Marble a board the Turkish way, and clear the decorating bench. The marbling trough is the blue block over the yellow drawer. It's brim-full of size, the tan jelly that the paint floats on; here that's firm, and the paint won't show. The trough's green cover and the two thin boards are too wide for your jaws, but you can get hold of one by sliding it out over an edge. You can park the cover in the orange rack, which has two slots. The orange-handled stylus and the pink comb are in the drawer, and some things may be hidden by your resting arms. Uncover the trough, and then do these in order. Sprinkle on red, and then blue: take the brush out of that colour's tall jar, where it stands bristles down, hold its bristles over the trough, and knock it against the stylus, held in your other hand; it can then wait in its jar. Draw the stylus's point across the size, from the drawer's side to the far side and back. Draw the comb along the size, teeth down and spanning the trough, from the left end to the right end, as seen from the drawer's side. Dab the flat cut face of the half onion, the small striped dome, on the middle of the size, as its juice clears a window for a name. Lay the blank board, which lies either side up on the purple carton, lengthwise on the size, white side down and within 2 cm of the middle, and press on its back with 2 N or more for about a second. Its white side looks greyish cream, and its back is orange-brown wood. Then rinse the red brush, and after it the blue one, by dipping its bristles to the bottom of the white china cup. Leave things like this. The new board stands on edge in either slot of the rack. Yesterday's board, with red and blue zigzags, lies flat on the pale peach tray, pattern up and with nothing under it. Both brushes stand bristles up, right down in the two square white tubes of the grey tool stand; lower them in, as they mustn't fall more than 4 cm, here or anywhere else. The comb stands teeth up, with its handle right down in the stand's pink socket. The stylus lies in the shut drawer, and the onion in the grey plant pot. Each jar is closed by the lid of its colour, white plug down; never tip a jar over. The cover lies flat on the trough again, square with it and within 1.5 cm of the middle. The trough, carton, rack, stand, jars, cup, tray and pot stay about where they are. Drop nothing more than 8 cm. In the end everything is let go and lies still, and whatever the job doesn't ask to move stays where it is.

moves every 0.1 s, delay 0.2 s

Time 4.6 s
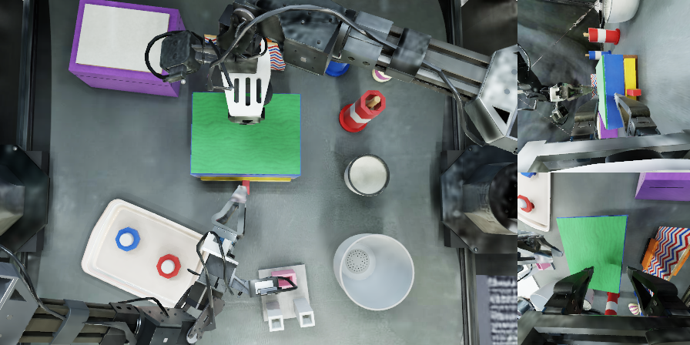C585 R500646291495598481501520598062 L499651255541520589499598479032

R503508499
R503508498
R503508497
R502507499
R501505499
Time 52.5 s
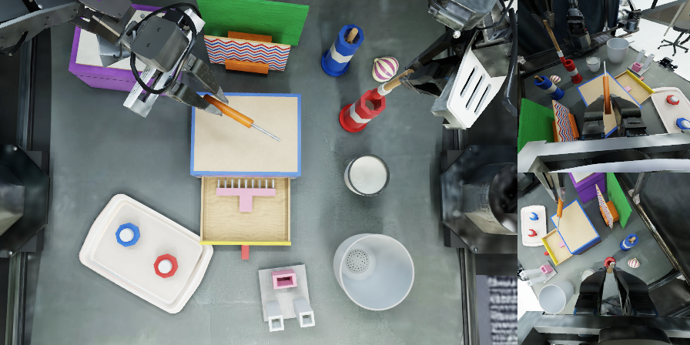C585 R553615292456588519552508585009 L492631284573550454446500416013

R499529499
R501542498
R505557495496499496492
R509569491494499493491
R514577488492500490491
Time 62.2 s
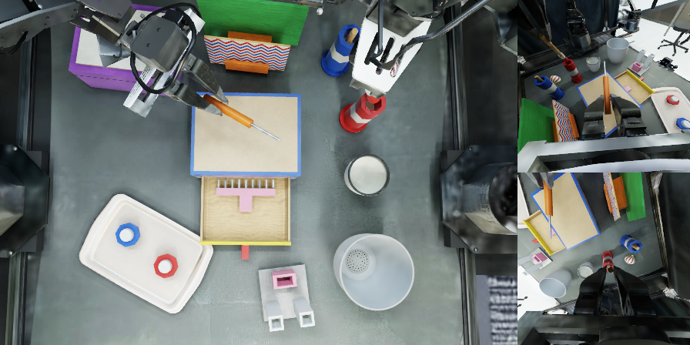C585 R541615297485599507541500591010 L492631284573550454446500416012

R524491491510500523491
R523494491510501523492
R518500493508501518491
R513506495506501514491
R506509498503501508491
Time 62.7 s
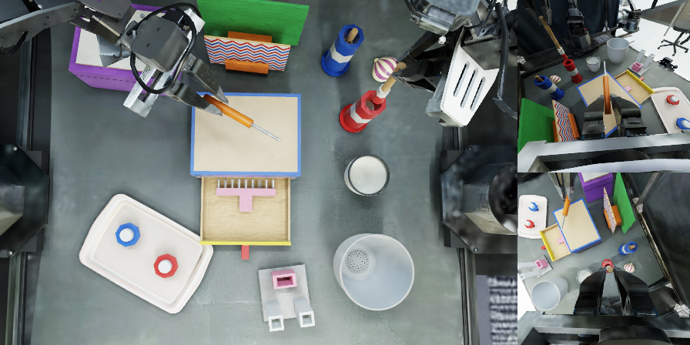C585 R550611292456588521541499591010 L492631284573550454446500416012

R502510501501501504492
R500507502
R499503502
R499501503
R499501502
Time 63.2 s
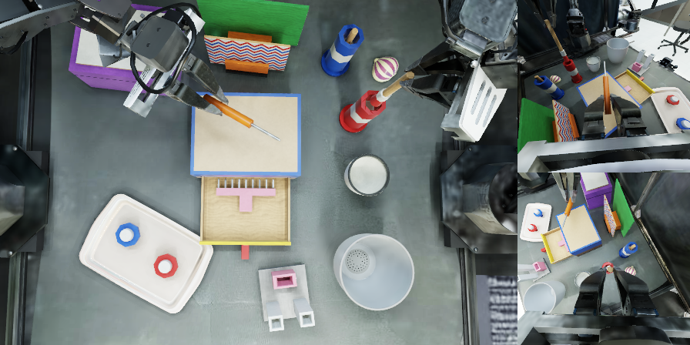C585 R553614291449582524541499591010 L492631284573550454446500416012

R499500502
R499500502
R499500502
R499501502
hold
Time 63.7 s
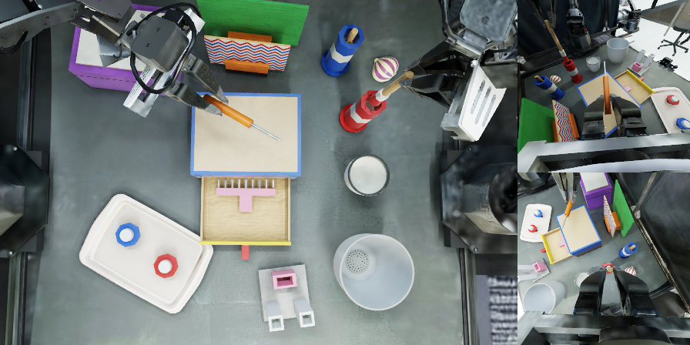C585 R553614291448582524542499591010 L492631284573550454446500416012

hold
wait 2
R500500500499500501492
R502501501499500502491
R502501501499500503492
R502502500499500503492
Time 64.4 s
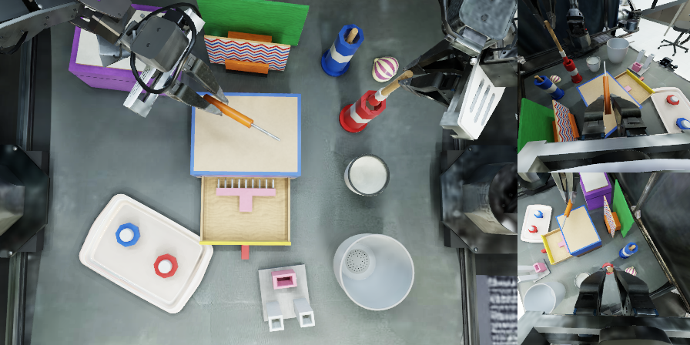C585 R553614292447582524542501591010 L492631284573550454446500416012

R501501499
R501501498
R501502498
R501503499
R500504499
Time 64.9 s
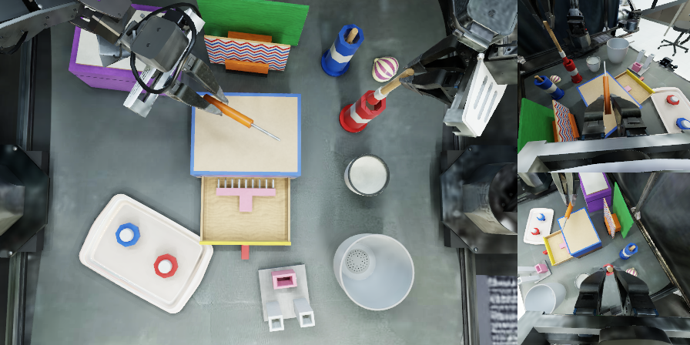C585 R553614292445581523542502591010 L492631284573550454446500416012

R500507499
R500506499
R500506500
R500508499
R500507499
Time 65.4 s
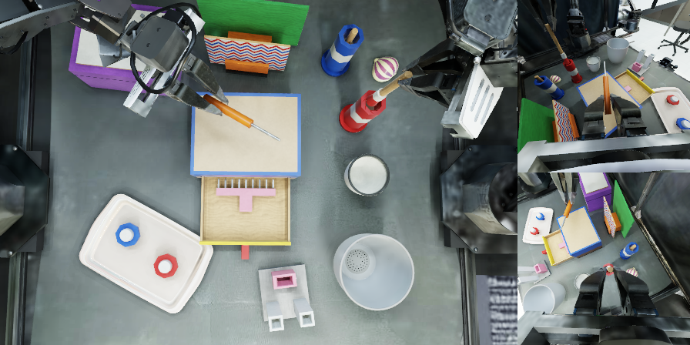C585 R553616292445580523542502591010 L492631284573550454446500416012

R500500500500500500492
R500500500
hold
hold
hold
hold
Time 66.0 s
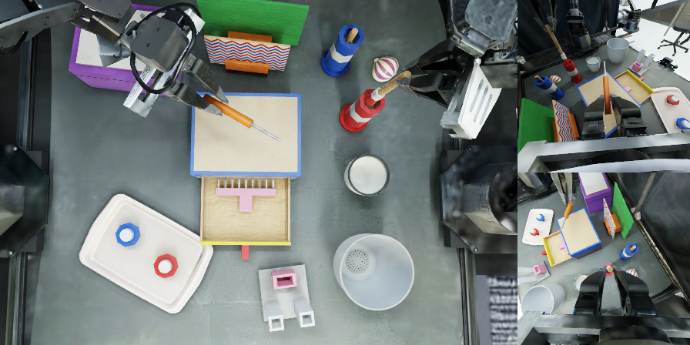C585 R553616292444579524542502591010 L492631284573550454446500416012

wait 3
R498496501501500501492
R498493502
R498489501
R498484501
R501488499
R504494498
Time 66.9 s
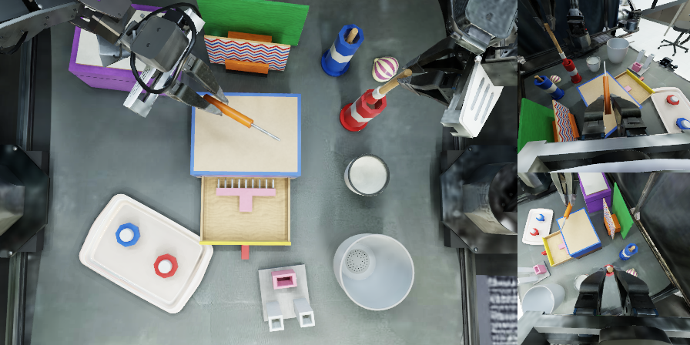C585 R553614292445580524542502591010 L492631284573550454446500416012

R503500498
R502504498500500500492
R502507498
R501506499
R501504499
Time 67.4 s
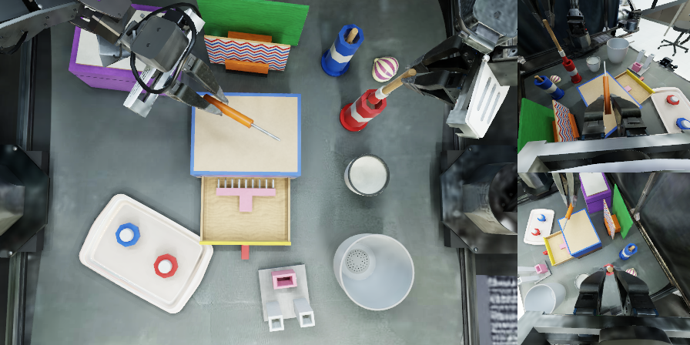C585 R554614292445580524542502591010 L492631284573550454446500416012

R501502500
hold
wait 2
R500502499
R500502500
R500504500499500499492
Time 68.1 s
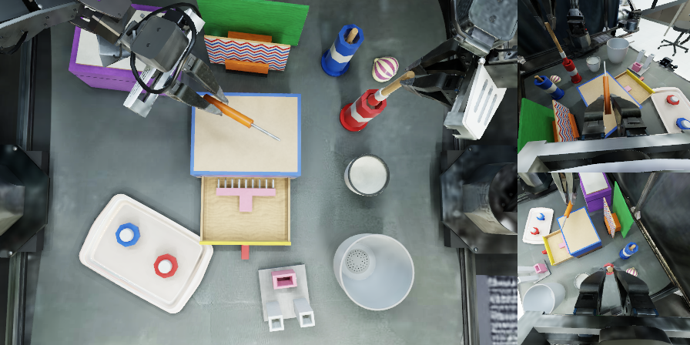C585 R554615292445580524542502591010 L492631284573550454446500416012

R499506501
R499507501498500498492
R499508501498500498492
R499506500
R500505500499500498492
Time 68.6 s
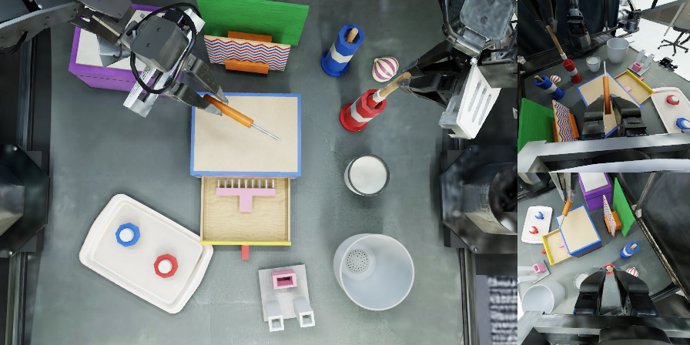C585 R553618292446581523542503591010 L492631284573550454446500416012

R500502500
hold
hold
hold
hold
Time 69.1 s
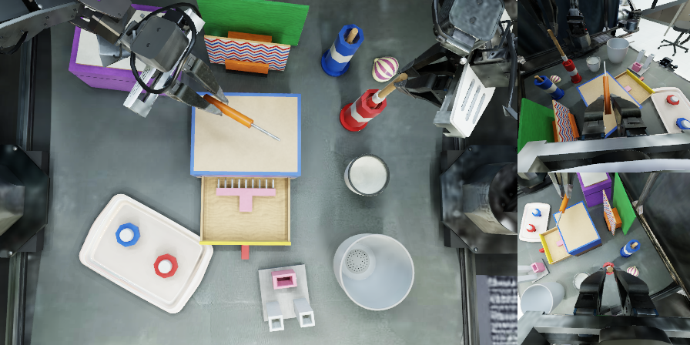C585 R553619292448582522542503591010 L492631284573550454446500416012

hold
R499498500
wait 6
R500503500
R500506499
R501514499
R502520499500499501492
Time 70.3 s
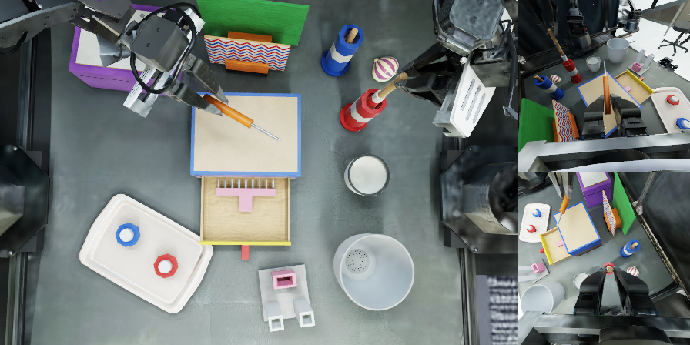C585 R553619292447582523543503590010 L492631284573550454446500416012

R502529498
R503534499
R504539499499501500492
R504541500
R504539500499501501492
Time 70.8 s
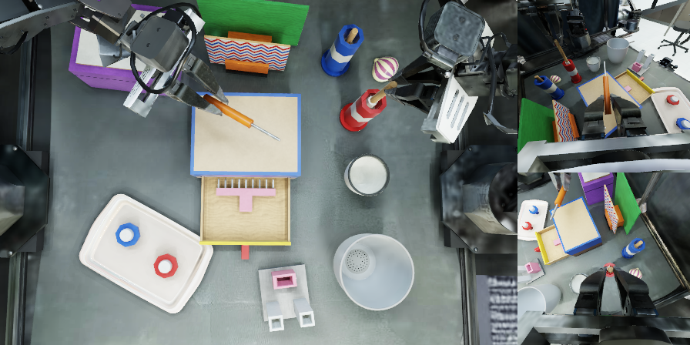C585 R553629292446581522541503591010 L492631284573550454446500416012

R504535500
R505526500
R505521500
R505513499
R504509500
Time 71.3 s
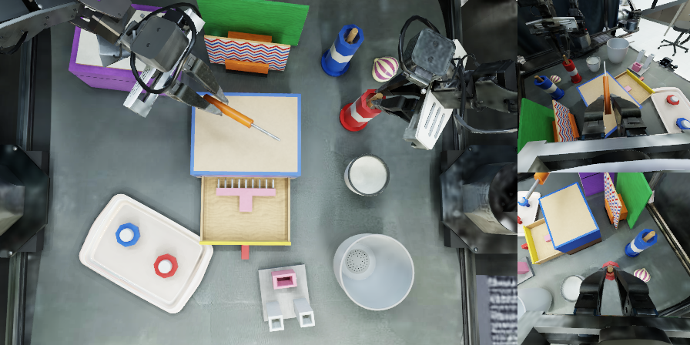C585 R553640292444580522541504591010 L492631284573550454446500416012

R504506500
R504505500
R505505499
R504505499
R504504500500500499518
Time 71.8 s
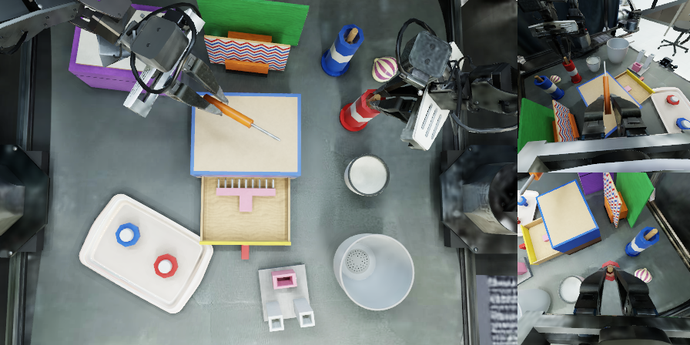C585 R553642292445580522541504591010 L492631284573550454446500416012

R502502500501500500518
R501501501500501500514
hold
hold
hold
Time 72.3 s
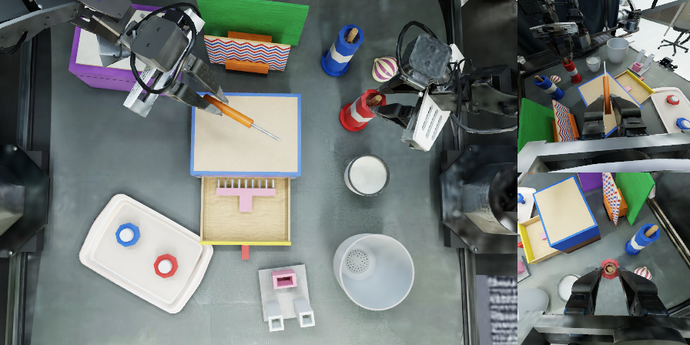C585 R554643292445581522542503591026 L492631284573550454446500416012

hold
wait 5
R500492500
R500485501
R496475508501501501500
R493468516
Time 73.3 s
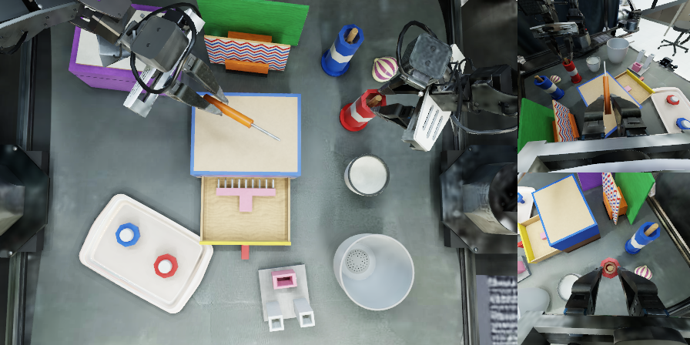C585 R554642291446581521542504591026 L492631284573550454446500416012

R488475532502502500500
R485483545503504499500
R485492554502504498500
R485496556502504498500
R489498547502503499500
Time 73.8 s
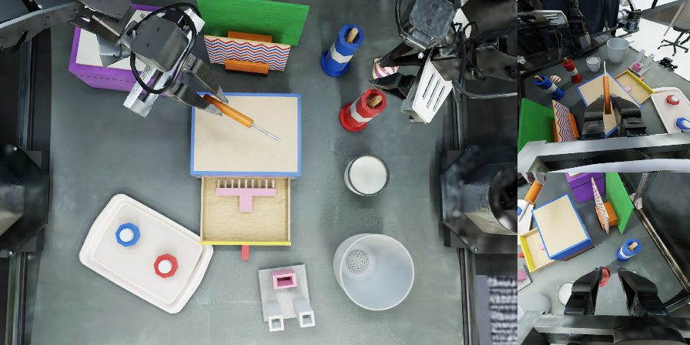C585 R550635305448582525545502589026 L492631284573550454446500416012

R492498537502502500500
R494496521
R496495510
R497494504
R497493503
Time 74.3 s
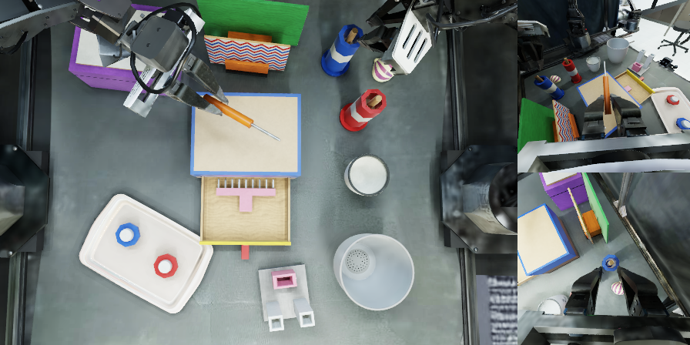C585 R547636318451583527548501588026 L492631284573550454446500416012

R497494503
R498495502
R499496501
R500497501
R500498500
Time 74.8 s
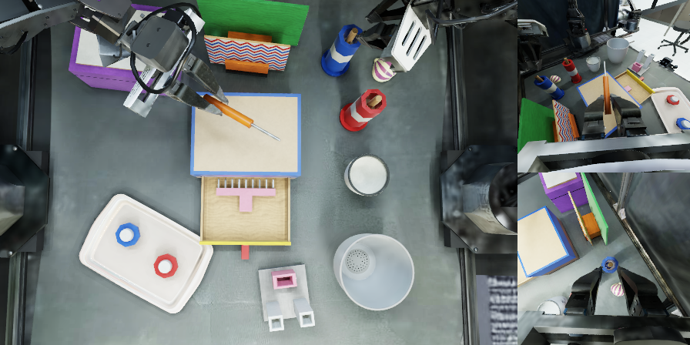C585 R547635319450582527548500588026 L492631284573550454446500416012

hold
R499502501
R499505503
R498514503
R496522503
R497525501
R497526500
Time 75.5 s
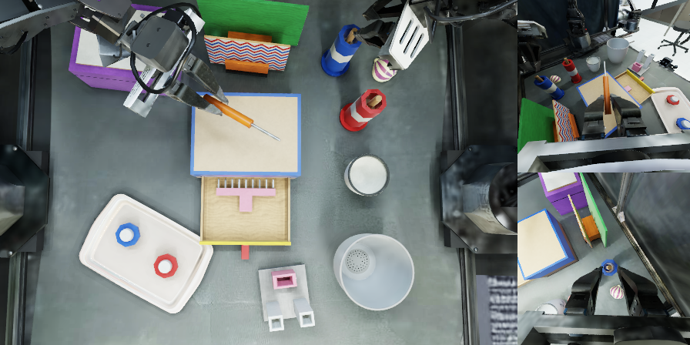C585 R545636320449581529548499588026 L492631284573550454446500416012

R499520498
R500514496
R501510495
R502509495
R501509495
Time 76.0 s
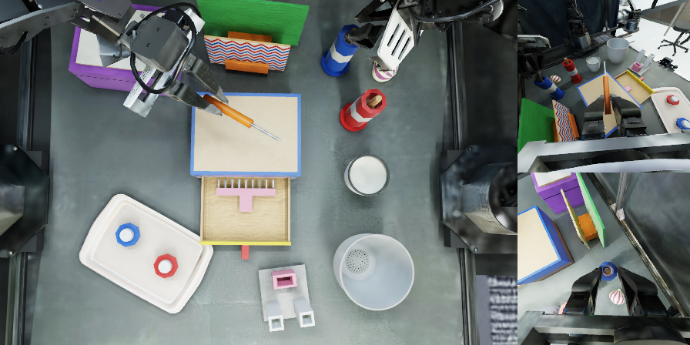C585 R544641322449581529549499587026 L492631284573550454446500416012

R502508495
R500505496500500499474
R500504497500500499474
R500503498500500500487
R501501500500500500492
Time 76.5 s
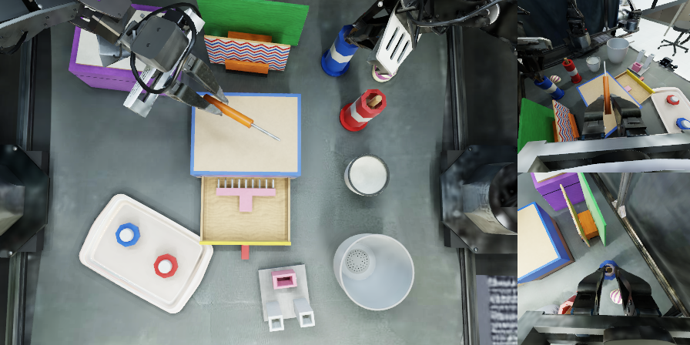C585 R545643321450582529549499587012 L492631284573550454446500416012

R500494501501500501492
R499487503502500501492
R498474504
R498462505503500502492
R497453504503500503492
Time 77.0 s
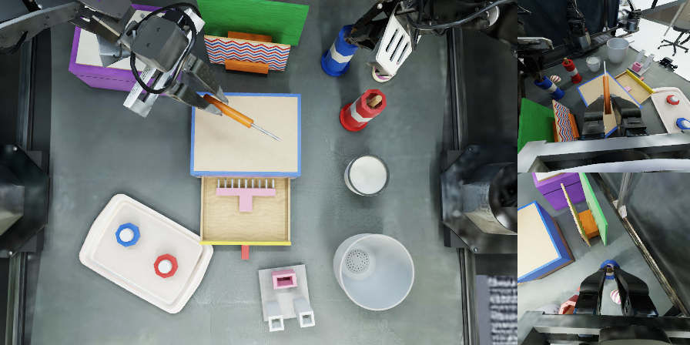C585 R545642320450582529548499588010 L492631284573550454446500416012

R499449504503500502492
R499447504
R500447503
R500446503
R501447502
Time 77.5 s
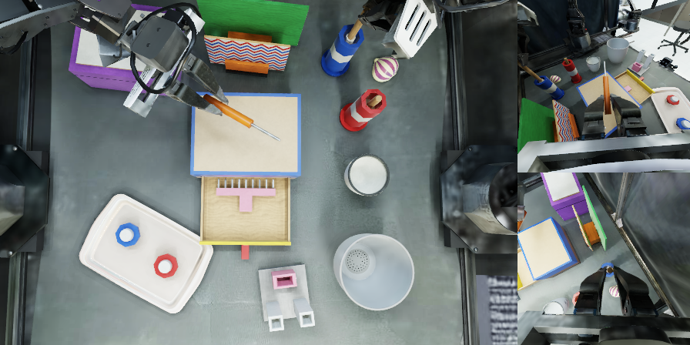C585 R544625321449581529548499588010 L492631284573550454446500416012

R496449498
R492452495
R476463482501501501492
R464471471
R453483463
